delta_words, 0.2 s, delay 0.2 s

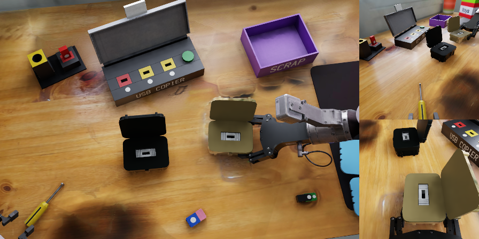R 141 796 260, -84 54 4, 5 0 100, 62. L -305 769 80, 55 47 69, 78 0 -62, 37. Camera 812, 0 93 36, 100 0 0

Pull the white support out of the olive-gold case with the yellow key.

R right 0 close 15 L left 9 down 8 near 12 ccw 1 close 1
